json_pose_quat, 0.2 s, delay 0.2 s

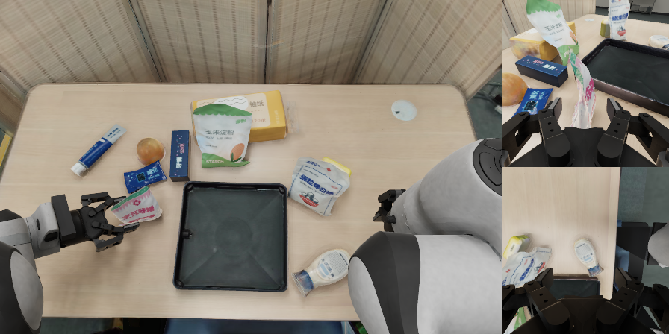R 329 -244 293, -2 -3 -100, -100 -4 2, 85. L 416 288 89, 42 -76 -49, -87 -49 0, 62. Camera 217 -17 877, 39 2 -92, 4 -100 0
{"right": {"position": [0.329, -0.244, 0.293], "rotation": [0.016, 0.722, -0.691, 0.003], "gripper": 0.085}, "left": {"position": [0.416, 0.288, 0.089], "rotation": [0.258, 0.743, -0.436, 0.437], "gripper": 0.062}}

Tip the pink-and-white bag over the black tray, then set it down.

{"left": {"position": [0.417, 0.288, 0.082], "rotation": [0.257, 0.745, -0.441, 0.429]}}
